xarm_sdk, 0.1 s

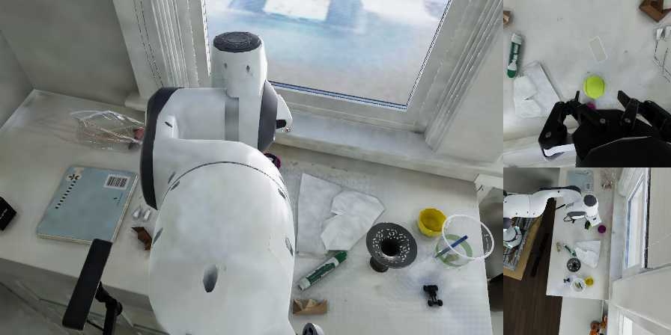R 549 231 75, 1 0 -100, 1 100 0, 88. Camera 124 8 761, 54 25 -80, 44 -90 1
arm.set_servo_cartesian([549.0, 231.1, 74.9, -179.9, 0.4, 179.3])
arm.set_gripper_position(850)

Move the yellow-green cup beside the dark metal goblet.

arm.set_servo_cartesian([550.3, 226.4, 75.7, -180.2, -0.1, 180.4])
